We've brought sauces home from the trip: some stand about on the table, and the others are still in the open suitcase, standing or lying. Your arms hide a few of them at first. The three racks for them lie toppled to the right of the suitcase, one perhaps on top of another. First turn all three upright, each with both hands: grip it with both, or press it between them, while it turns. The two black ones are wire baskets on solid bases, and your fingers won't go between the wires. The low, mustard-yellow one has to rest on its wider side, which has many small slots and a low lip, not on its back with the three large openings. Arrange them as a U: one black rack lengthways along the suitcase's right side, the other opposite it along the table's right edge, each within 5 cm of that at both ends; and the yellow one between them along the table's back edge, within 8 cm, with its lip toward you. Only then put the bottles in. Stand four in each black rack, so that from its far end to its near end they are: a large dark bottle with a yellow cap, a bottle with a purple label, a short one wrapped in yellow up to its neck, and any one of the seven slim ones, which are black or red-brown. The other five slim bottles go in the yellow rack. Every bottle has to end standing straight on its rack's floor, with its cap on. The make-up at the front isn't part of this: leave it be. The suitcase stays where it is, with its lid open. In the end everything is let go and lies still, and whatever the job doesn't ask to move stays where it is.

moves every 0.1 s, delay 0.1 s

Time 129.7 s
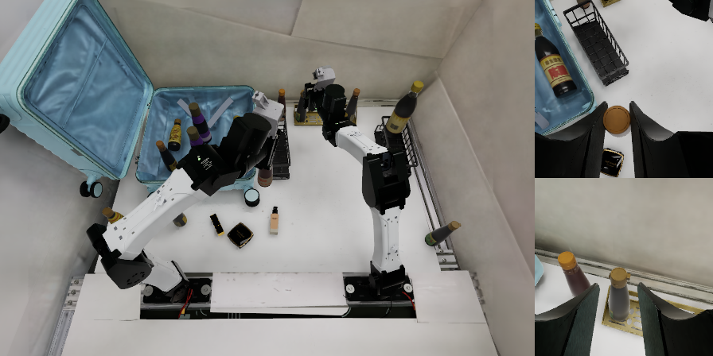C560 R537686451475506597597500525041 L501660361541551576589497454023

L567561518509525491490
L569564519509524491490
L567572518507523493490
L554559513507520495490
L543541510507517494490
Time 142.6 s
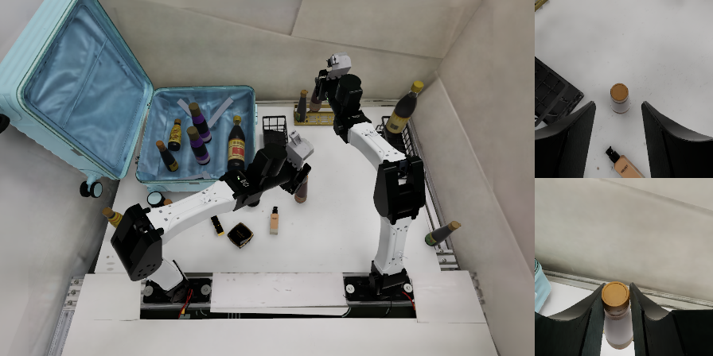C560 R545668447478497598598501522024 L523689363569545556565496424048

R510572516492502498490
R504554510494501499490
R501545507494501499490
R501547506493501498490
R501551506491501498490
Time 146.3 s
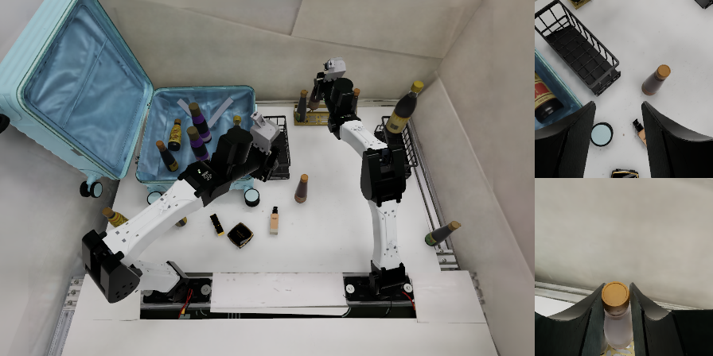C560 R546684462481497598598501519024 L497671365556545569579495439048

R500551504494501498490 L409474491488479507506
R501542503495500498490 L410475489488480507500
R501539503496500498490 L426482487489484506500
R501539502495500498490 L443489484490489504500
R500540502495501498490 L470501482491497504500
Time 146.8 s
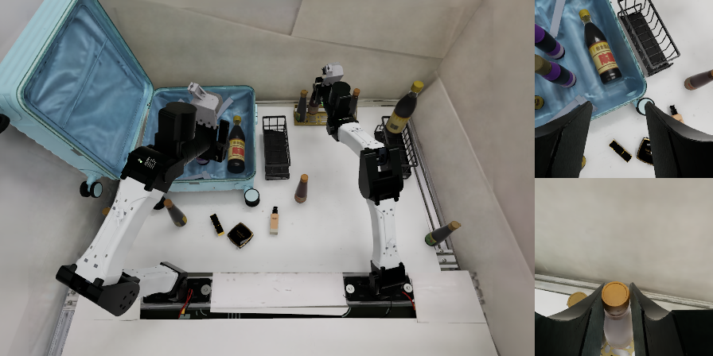C560 R546688463481499598598501519024 L464655367532551580594496466054

R500541502495500498490 L486507484492501503500
R500539502495500498516 L496508487494503502500
R501531500495501498516 L499506490496503501500
R501516499497500498515 L499503493498502500500
R500504499 L499502494
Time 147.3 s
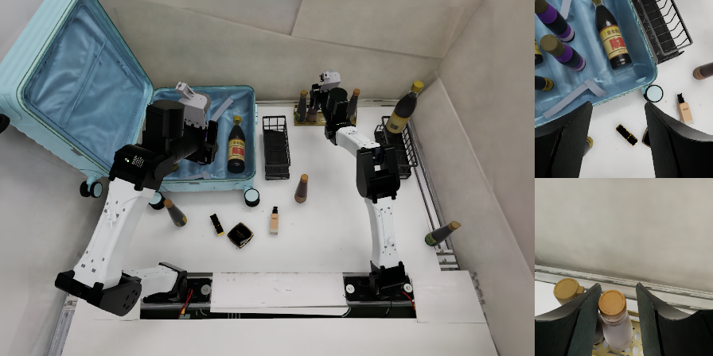C560 R546697464481502598598501519038 L459655364528557578595496468054

R501505499 L499501495
R500506498497500499500 L499501496
R501506498497501499500 L499500497
R501506498497500499500 L499501499
R501505499 L499502500
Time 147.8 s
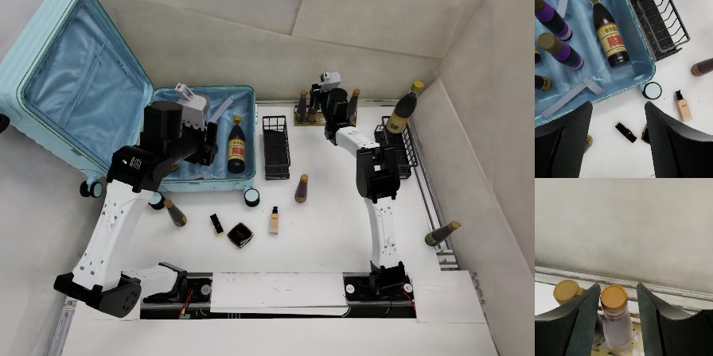C560 R546697464481501598598501519039 L459655362530557577594495467054

R503495490 L500503501
R504485481 L500503501
R507468467 L500503501
R508441459503500501500 L500503501
R511430448507500501500 L500503501
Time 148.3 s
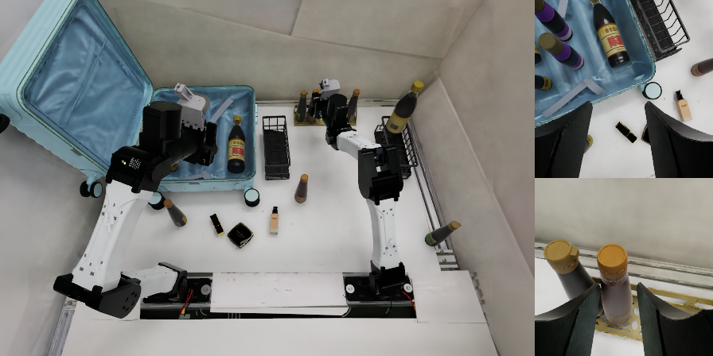C560 R548704457481512597598501519039 L458655362530557577594495467054

R512435439509500502500 L500503501
R510459428507498501500 L500502501
R506478423505497501500
R499487420503494501505
R493486420503491501505
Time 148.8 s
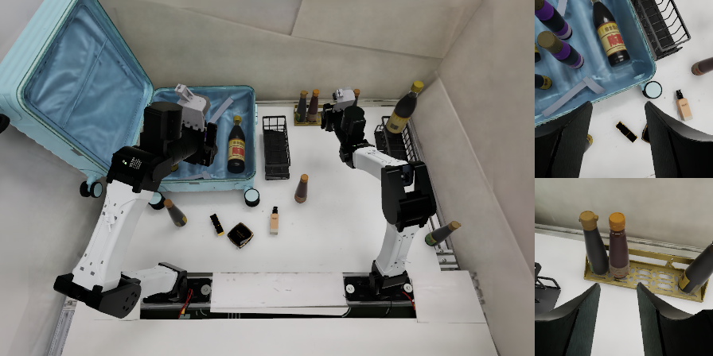C560 R554694430481513597598500519039 L458655362530557577594495467054

R485481419504488501507
R480481418504486501500
R480485418503486501505
R481493417500486500500
R481501417497487499506
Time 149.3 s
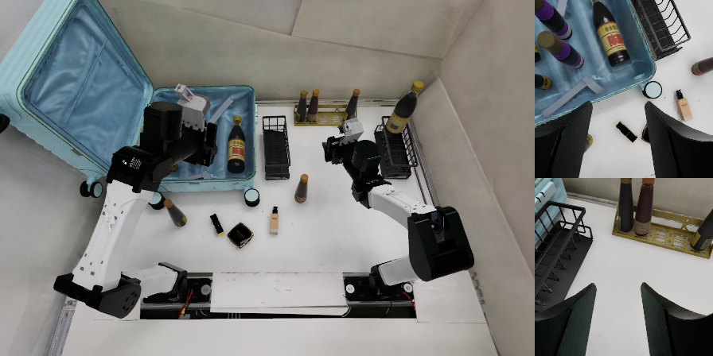C560 R551691396469513594595500531048 L458655362530557577594495467054

R480508417495487499500
R471517425493486498500
R465525434491486496500
R465529454490489496500
R471531469490493495500
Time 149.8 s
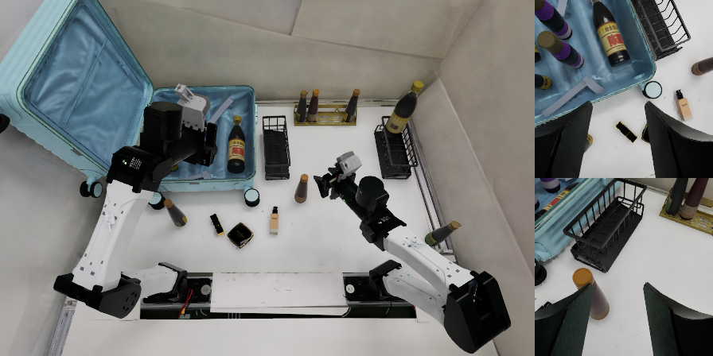C560 R539691365450514585586500551053 L458655362530557577594495467054

R487522486493499497500
R496513496495502499500
R501507501497504500500
R501504501497503501500
R500504501497503501500
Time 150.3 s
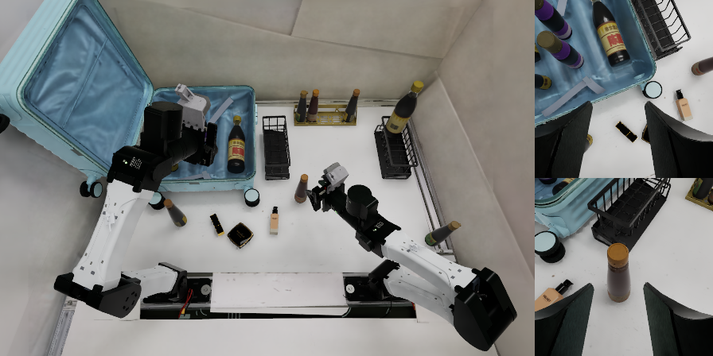C560 R534697359446521582583498555053 L458655362529557576594495467054

R499504500497502501500
R499503500
hold
hold
R499498501
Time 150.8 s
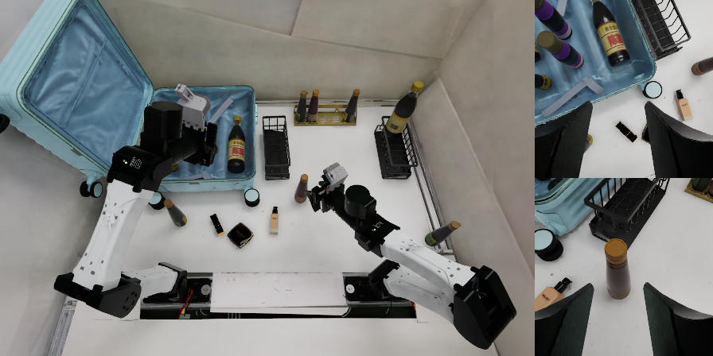C560 R534699360448524582585500553053 L458655362529557576594495467054

R499497501
R499497501
R499497500
R499497501
R499496501
R499496501
R499497501
R499497501
R499497501
R499497501
R499497501
R499498500
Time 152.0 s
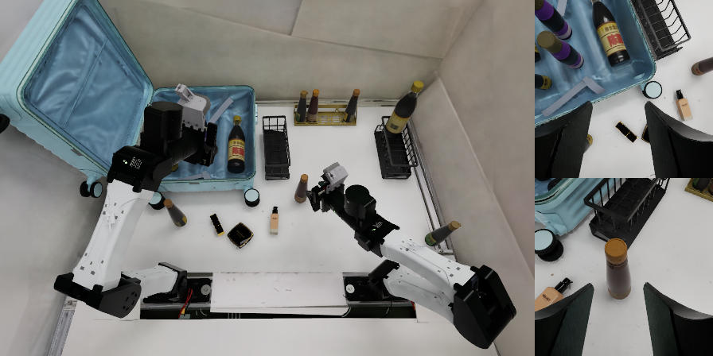C560 R534699360448524582585501553053 L458655362529557576594495467054

R500499500
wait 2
R495501508
R489503516
R484504524
R481503528503500502500
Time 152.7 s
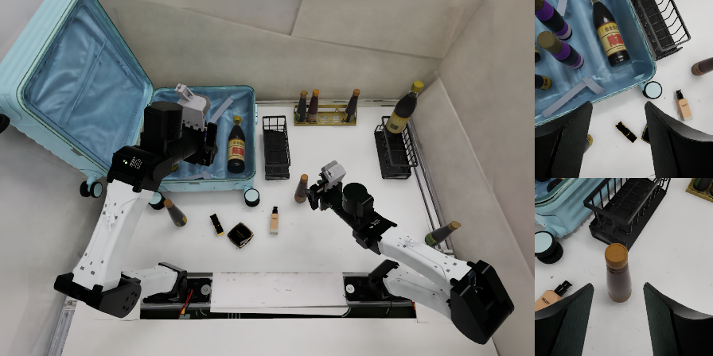C560 R532700362449525582585500553053 L458655362530557577594495467054

R484500525504500503500
R486491523506500504500
R490486517506500504500
R495486511505500504500
R499490506504500503500
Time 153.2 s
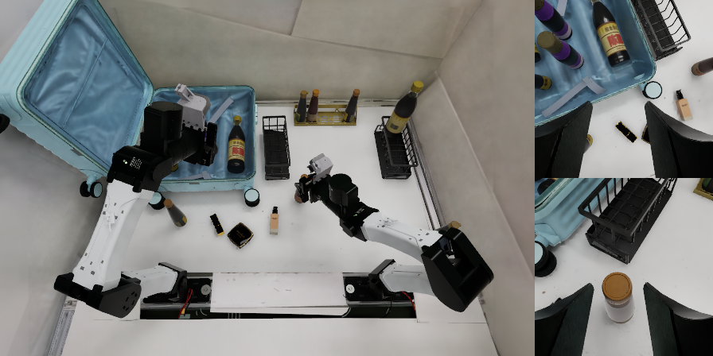C560 R527704369449526582585500553053 L458655362530557577594495467054

R501493504503500502500
R501495503
R501496502
R500497501502500501460
R501499501501500500460
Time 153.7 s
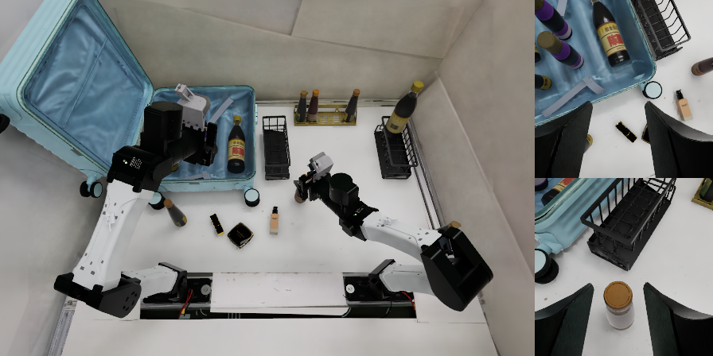C560 R526702370448523582585501553048 L458655362530557577594495467054

R501500500500500500460
R501502500500500499477
R501502500500500499478
R501501500500500500478
R501502500
hold
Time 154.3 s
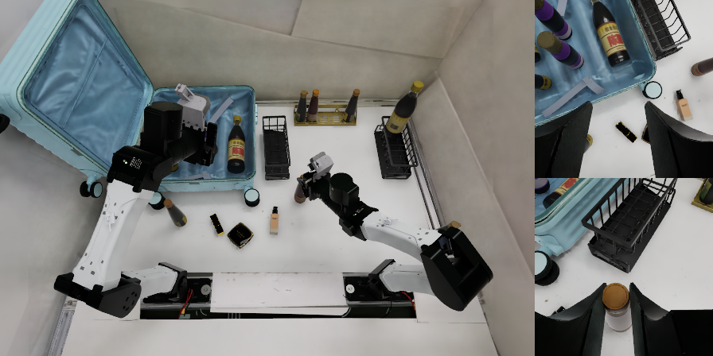C560 R526701370448522582584501554023 L458655362530557577594495467054

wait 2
R501487500
R501472500
R501461500
R500450500
R499456500503500502490
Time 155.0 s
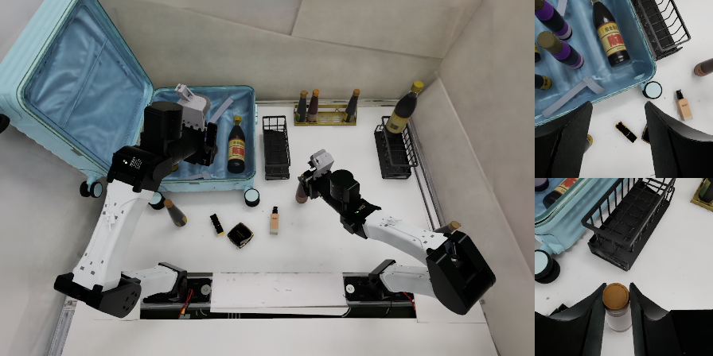C560 R527697370448525582585501553023 L458655362530557577594495467054

R500471499
R501486498
R500491499
R499487500
R499485501
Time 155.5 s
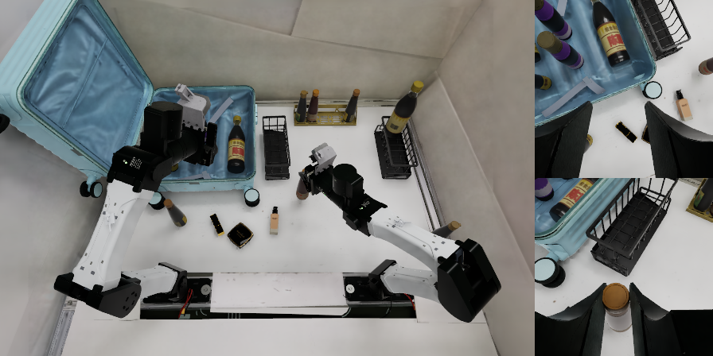C560 R527692370448525582585501553023 L458655362530557577594495467054

R498484502503500502490
R498484502503500502490
R503484513503502502490
R509487523501503501490
R519487544500507500490
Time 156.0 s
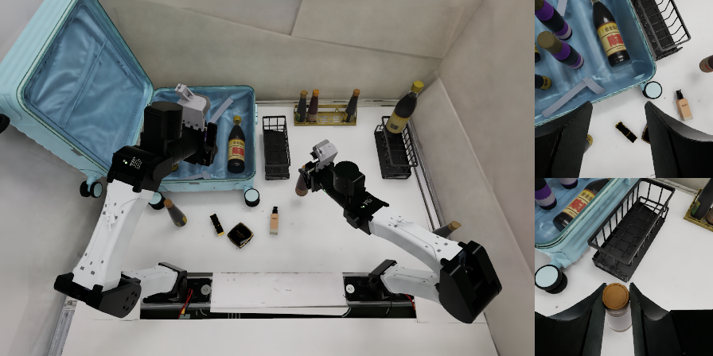C560 R527687372448521583585501553023 L458655362530557577594495467054

R525489561499509499490
R528496571498510498490
R528501574497510498490
R528506574497509498490
R528508575497509498490
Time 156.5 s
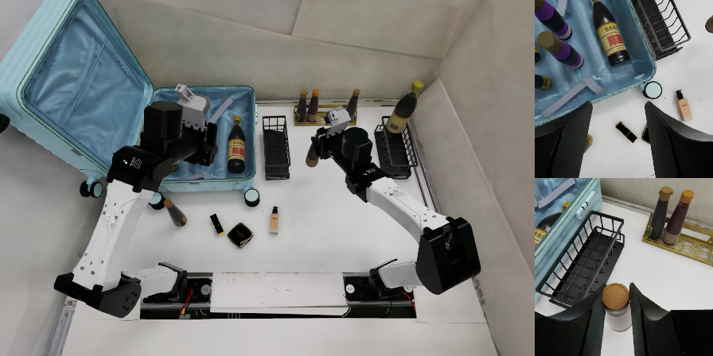C560 R538679397462519591592501538023 L458655362530557577594495467054

R529509576498509499490
R529510576498510499490
R530510576498510499490
R530511576498511499490
R530512573497511499490
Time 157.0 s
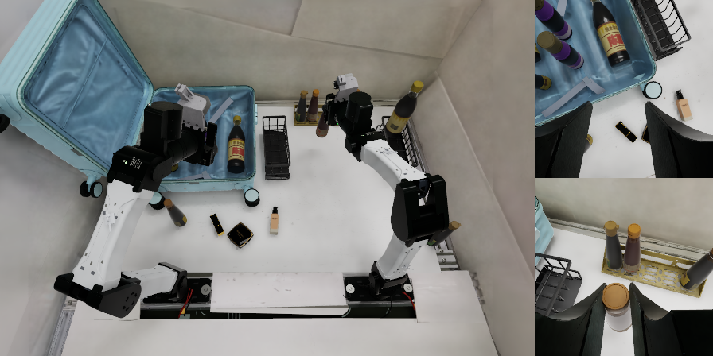C560 R550678429476519595597501525023 L458655362530557577594495467054

R530514569497511499490
R524525550496510499490
R519535533495508499490
R511545514494505499490
R505545507495503500490
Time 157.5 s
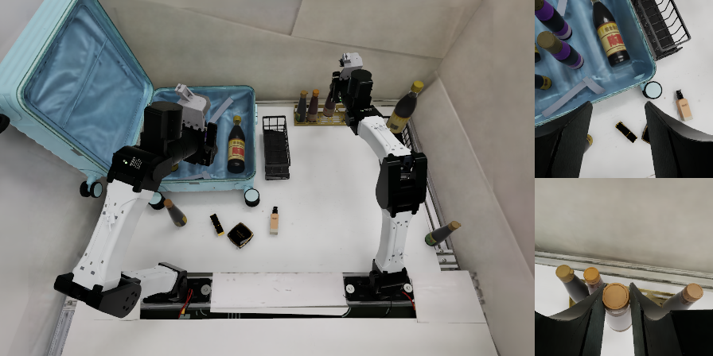C560 R559680451486518597599500514023 L458655362530557577594495467054

R504533504497502500490
R504524502
R504521502
R504520502
R504522501
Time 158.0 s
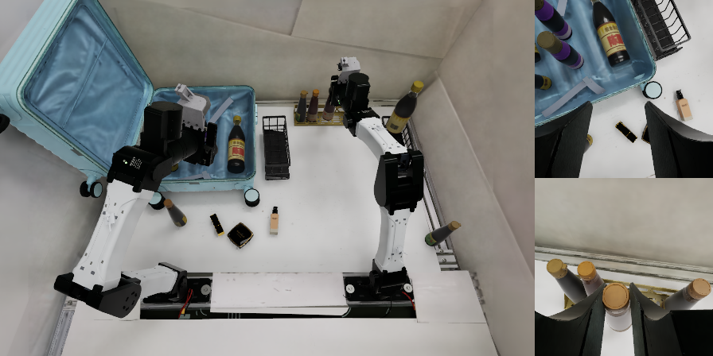C560 R559684452486520597599500514023 L458655362530557577594495467054

R504522501498502500490
R504521501498502500490
R503516501
R503507501
R501498500
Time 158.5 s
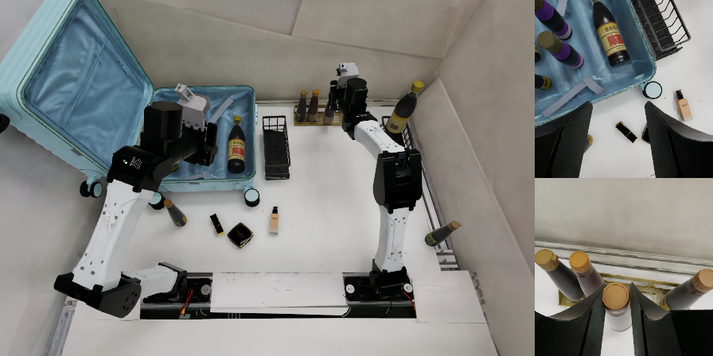C560 R560691452488522597599500513023 L458655362530557577594495467054

R500493500
R499494500
R499495499
R499496499
R499497499
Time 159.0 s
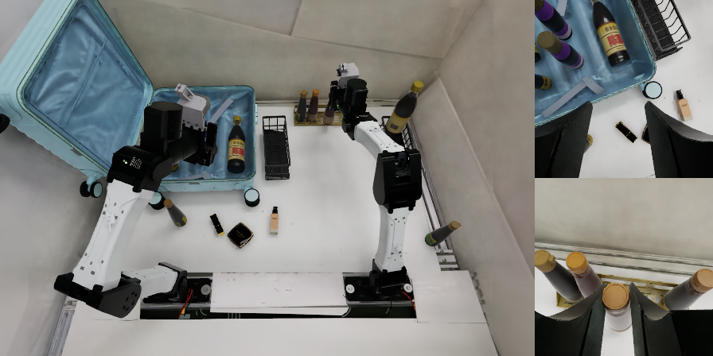C560 R560691453488521597599500512023 L458655362530557577594495467054

R499497499
R499497499
R499497499
R499497499
R499497499
R499497499
R499497499
R500497499
R499497499
R499497499
R498499509 L489507496500496501500
R497500519 L479514492501491501500
R496502529 L458528484502482501500
R495510536 L441537477504474501500
R497530527496500499490 L429541475505468501500
R498544518494500498490 L425540476507466501500
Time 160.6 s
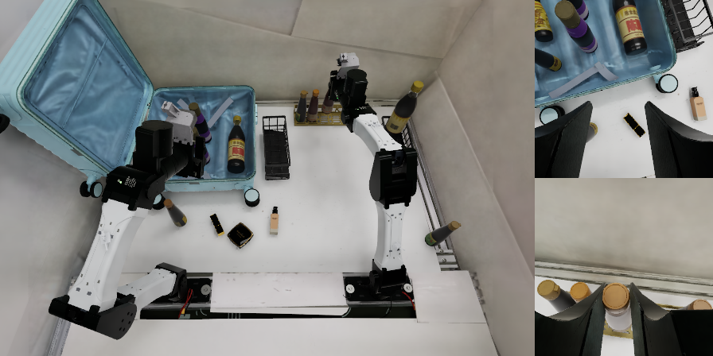C560 R559684460488515598599500512023 L447664356517557580598497482054

R499549509493500498490 L425541479507465501500
R500543506496500499490 L426543480506465502500
R500531505 L427544479506466502500
R500524504 L427544478506467502500
R500521505 L427544477506468502500
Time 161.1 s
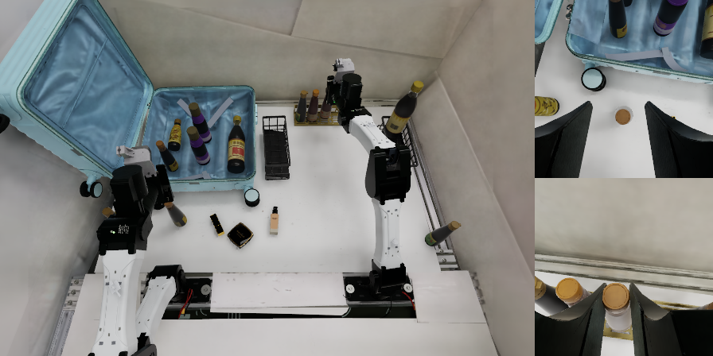C560 R559694462488520597599500512023 L418681344478550584596497527054

R500520505 L430543477506470502500
R500522504 L435543480505474502500
R500522504 L438540482506476503500
R500521503498500499516 L450530488506483504500
R500517502497500499516 L462521493505488504500
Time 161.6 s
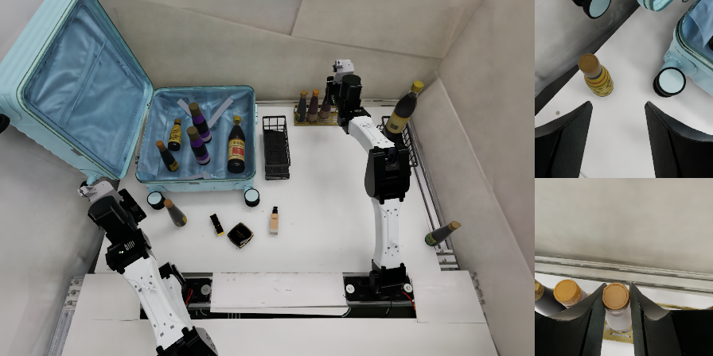C560 R559696463488519597599500512023 L390699332441546566573495568054

R500508500499500499515 L479508501504496504500
R500504499 L490504505502500503500
R501499491497500499500 L497504505501502502500
R502495483496500499500 L500506503
R504482472496500499500 L501509502
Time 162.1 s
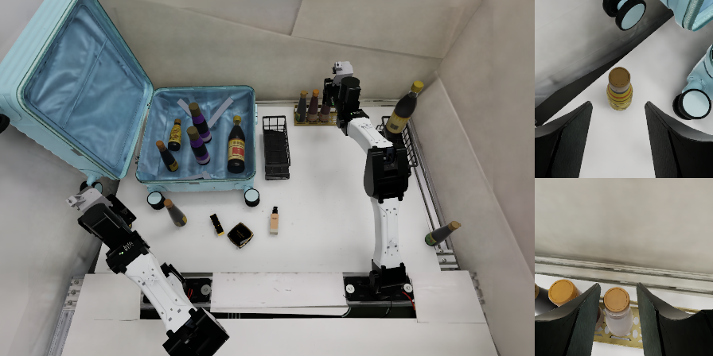C560 R559698464488519597599500512038 L383700331434540563567494574054

R505457464 L502510501
R505438466 L502510500
R504432470505500500500 L501506500
R503452480503500500500 L501503501
R502481486
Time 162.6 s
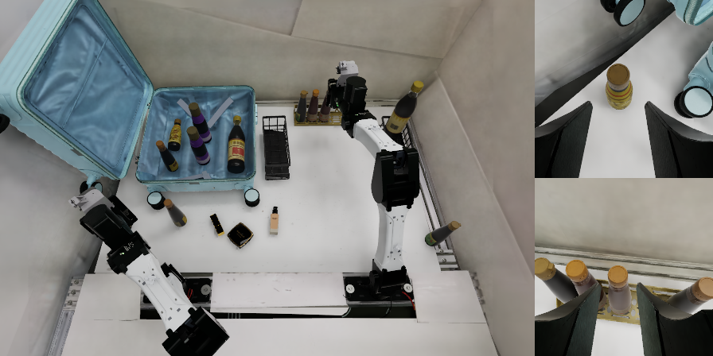C560 R560688454488519597599500512038 L383702331435541563568495574054

R502501491496500499500
R502506492495500498500
R501505492495500499500
R501500493496500499500
R501496495
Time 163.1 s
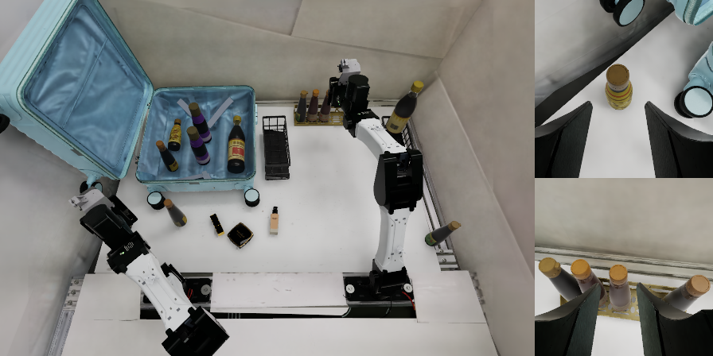C560 R560687453488521597599500512038 L383702331435541563568495573054

R501492497
R500489498
R500489499
R500492500
R500496501
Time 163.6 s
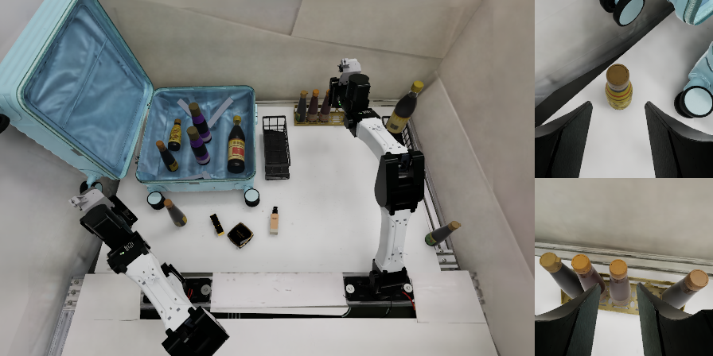C560 R561686451488523597599500512038 L383703331435541563568495573054

hold
R500501502
R500501502
R500501502
R500501502
hold
R500501502
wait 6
L494504506
L487508512
L481512519
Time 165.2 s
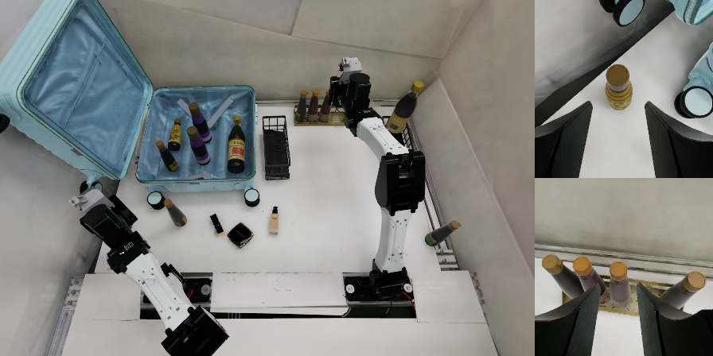C560 R561685451488522597599500512038 L382703332435542563568495573054

R500503501 L477511522
R500504500 L479503522503500503500
R500504500 L480496520505500505500
R500505500 L486491514505500506500
R500505500 L490487509505500506500
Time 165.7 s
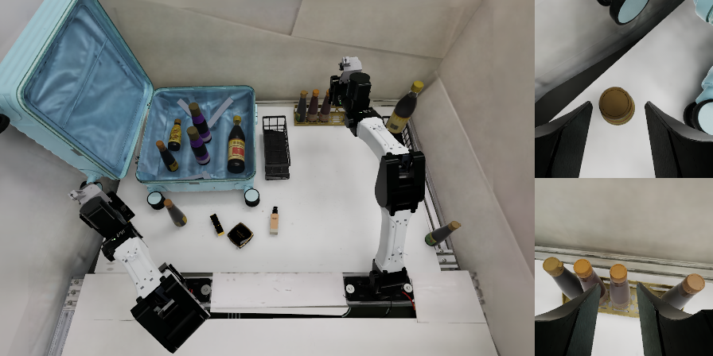C560 R561684451488521597599500512038 L376712338437548561567495574054

R500504500 L495489505504500504500
R500502500 L497492503503500503500
L498495502
L499496502
L499497501501500501460
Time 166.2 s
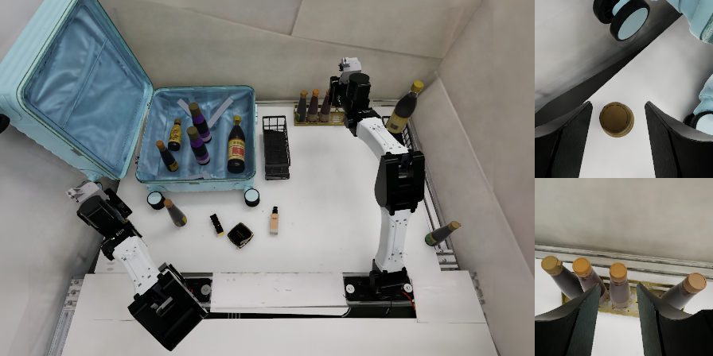C560 R561685452488522597599500512038 L374710340435543563568495573054

L500497501501500501460
L499498500500500500460
L500498500500500500475
L500499500500500500476
L500498500500500500476
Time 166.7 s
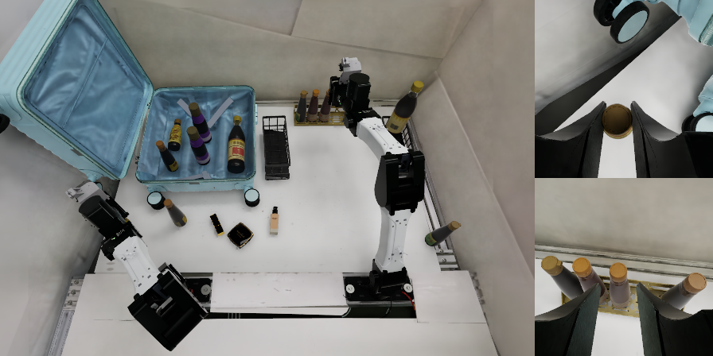C560 R561685452488522597599500512038 L374709340435543563568495573026

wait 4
L500485500
L500471500
L500459501
L498450502
L499462502
L500480500
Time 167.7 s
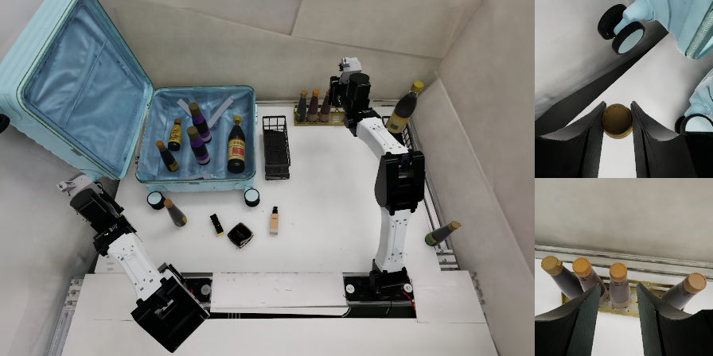C560 R561685452488522597599500512038 L374699340435543563568495573026

L501494499
L500497499
L499494501
L498491502
L497491502502500502490
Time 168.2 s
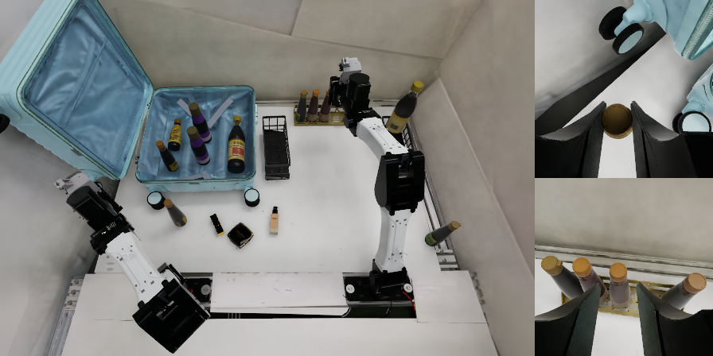C560 R561685452488522597599500512038 L375698339436545562568495574026

L497491502502500502490
L504475496502500502490
L511461490
L522436480
L530422472500501500490
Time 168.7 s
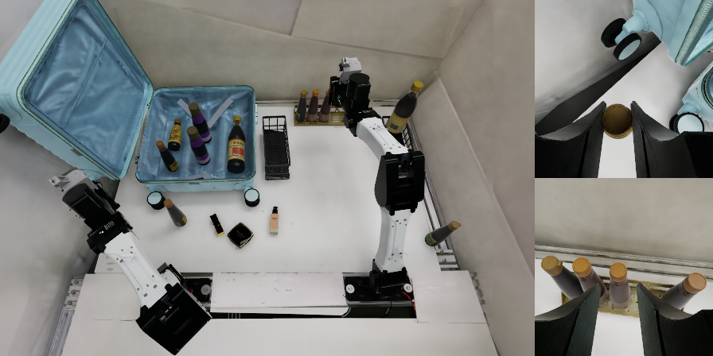C560 R561685452488522597599500512038 L376689339435542563568495573026

L542430473498504498490
L551447476495507495490
L570482493491515492490
L580504504489520491490
L590517515489524493490
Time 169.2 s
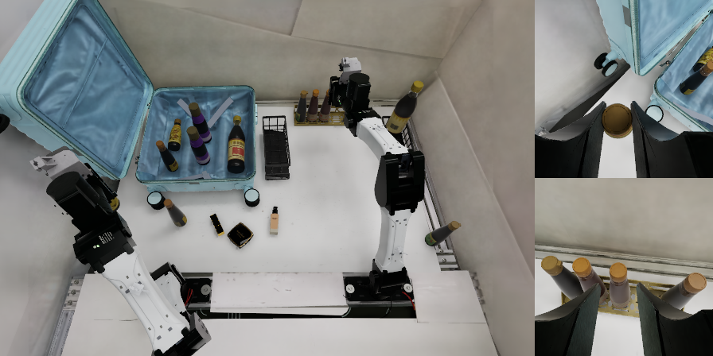C560 R561685452488522597599500512038 L395656334443531576579494562026

L587521518490522495490
L582517520492518498490
L575512525495514500490
L574509531497512502490
L578506534500515502490
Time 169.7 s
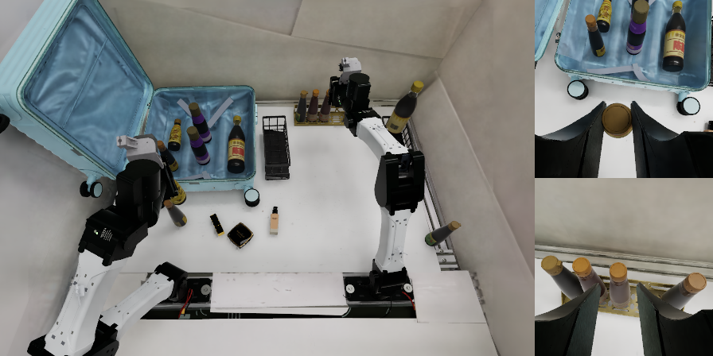C560 R561685452488522597599500512038 L437660344489542590599493515026

L584499537503519500490
L589494539505523498490
L596491540505527497490
L602489539505531497490
L607490538504534497490
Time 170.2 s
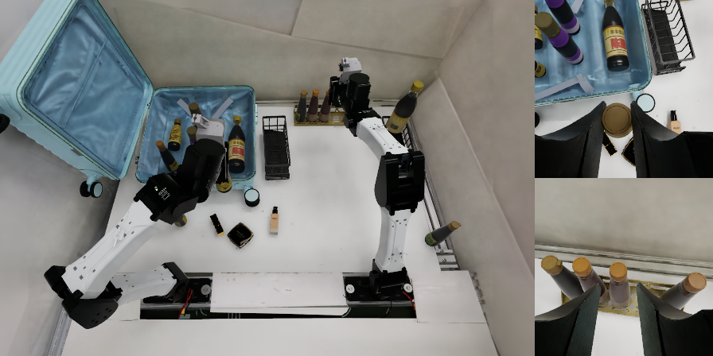C560 R561685452488522597599500512038 L471663358514546588599496486026

L610492537504537498490
L609494535504537498490
L608494533504538498490
L599507530504534498490
L590520528504531498490
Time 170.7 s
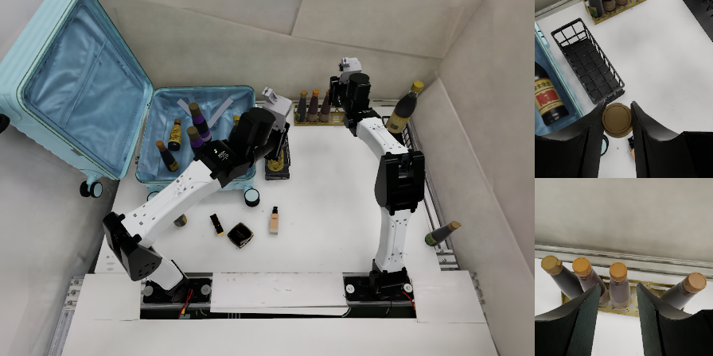C560 R561685452488522597599500512038 L510662374549545575585494448026

L570547525503522499490
L557566525503516499490
L545578525503509498490
L539586526503506498490
L531574522503504497490
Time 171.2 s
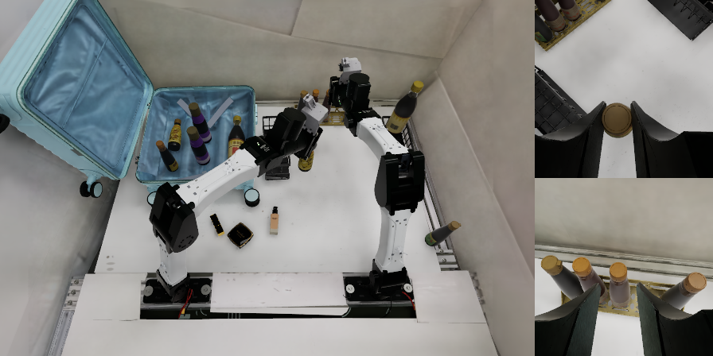C560 R561685452488522597599500512038 L533684385563546563572495431026

L525557519504503497490
L516527511505502496490
L510504507506502495490
L506495503505502496490
L503499501504501498490
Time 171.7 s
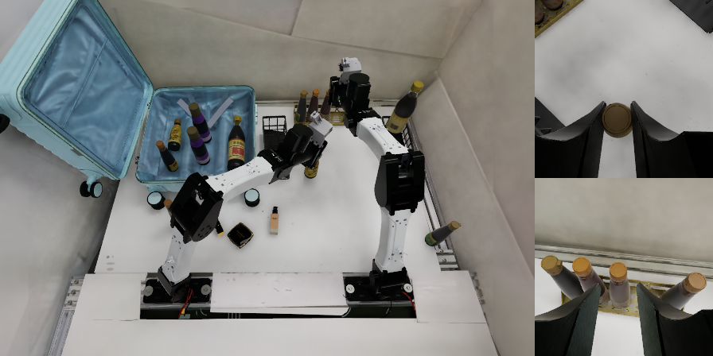C560 R561685452488522597599500512038 L540702391565545562571494430026

L501503499
L500505498
L499505498
L499504498
hold
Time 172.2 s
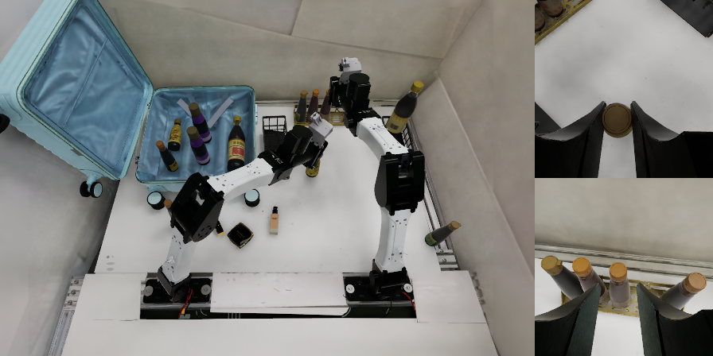C560 R561685452488522597599500512038 L541703391565543562570495429026

L500497500
L500497500
L500498500
L499498500
hold
L499498500
L500498500
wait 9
L499505499499500500490
L499511499
L499517498498500500490
L498522498
